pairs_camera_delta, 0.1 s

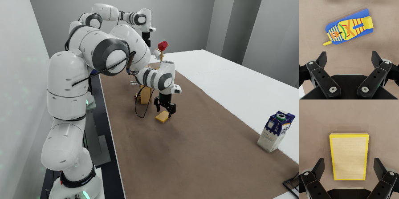R 91 96 1023, -1 85 52, 74 36 -56, 87. L -33 -472 1531, 0 85 53, 39 49 -78, 87. Camera 647, 0 -85 -53

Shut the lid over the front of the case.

R: position x=+3 y=+10 z=+7 rotation rx=+0.5 ry=+0.0 rz=-0.8 grip=+1 | L: position x=+0 y=+0 z=+0
